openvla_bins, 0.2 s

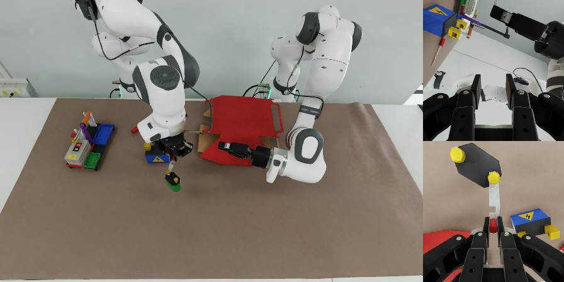R -127 54 853, -6 60 80, -97 -23 10, 13. L 36 17 867, -96 -27 8, -1 -23 -97, 33. Camera 891, 4 -60 -80

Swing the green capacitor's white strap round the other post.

121 120 124 129 110 105 1 123 128 128 154 126 116 116
